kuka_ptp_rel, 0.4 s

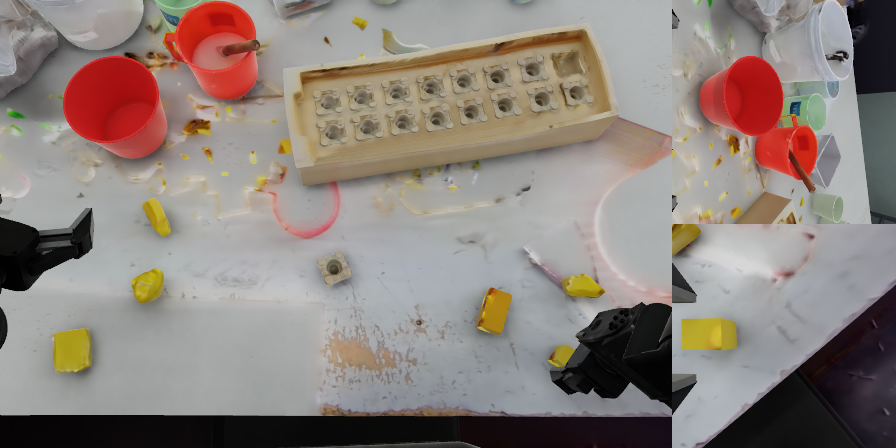R joints -39 -83 68 -137 95 -70 23, 186 -317 65, 2 1 -100, -76 65 -1, 53. L joints 25 19 30 -152 15 69 -29, 363 334 207, 80 -19 -57, -25 -97 -4, 107. Camera 155 -5 857, 26 1 -97, 0 -100 -1

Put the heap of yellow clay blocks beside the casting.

R: PTP_REL {A1 -0.09, A2 -0.41, A3 0.13, A4 0.00, A5 1.29, A6 -0.83, A7 -1.50}
R: GRIP(53.9)
